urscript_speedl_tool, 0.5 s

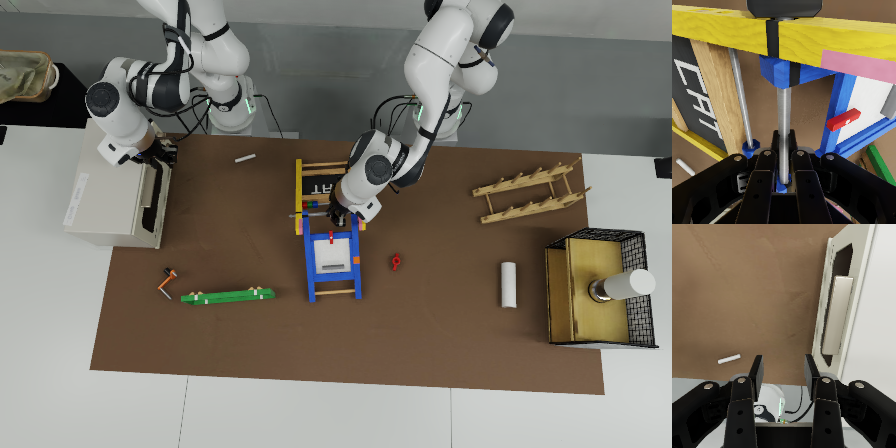R -480 1151 495, 0 100 0, -100 0 -2, 42. L -20 1285 395, -33 94 -2, 7 0 -100, 10. Camera 1449, 0 96 27, 100 0 0

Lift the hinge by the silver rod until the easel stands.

speedl(in_tool([0.000, -0.001, 0.000, 0.00, 0.00, 0.00]), a=5) # right
rq_move(134) # right
speedl(in_tool([-0.036, -0.001, -0.098, 0.00, 0.00, 0.00]), a=5) # left
rq_move(255) # left
